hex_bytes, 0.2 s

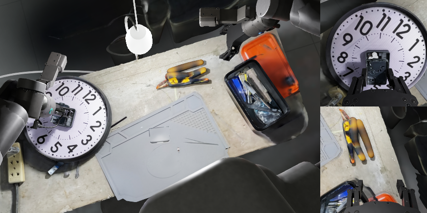R 178 1125 424, -33 94 1, 4 0 100, 65. L -280 1154 234, 2 100 8, 98 0 -22, 40. Camera 1243, 0 98 21, 100 0 0

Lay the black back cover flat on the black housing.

8008008008008008001747F27B8807800800800FFF
